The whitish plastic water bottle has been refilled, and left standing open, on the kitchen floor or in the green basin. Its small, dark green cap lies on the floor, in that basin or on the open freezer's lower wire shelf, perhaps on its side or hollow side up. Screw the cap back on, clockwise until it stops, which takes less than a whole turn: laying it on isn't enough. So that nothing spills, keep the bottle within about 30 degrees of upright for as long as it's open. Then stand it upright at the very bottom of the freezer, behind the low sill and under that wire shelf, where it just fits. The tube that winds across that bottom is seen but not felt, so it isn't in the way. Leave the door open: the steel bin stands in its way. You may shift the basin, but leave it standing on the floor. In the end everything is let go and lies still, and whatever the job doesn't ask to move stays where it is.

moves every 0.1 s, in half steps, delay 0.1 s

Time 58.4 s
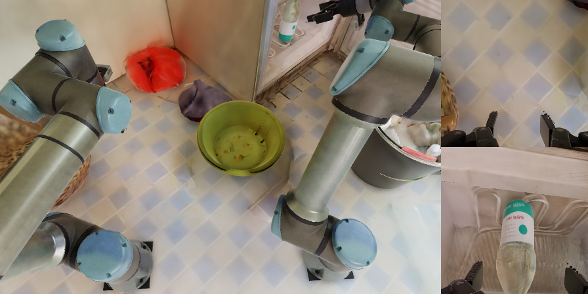C560 R586656482438558552436501423087 L424664357500600500599500489049

done
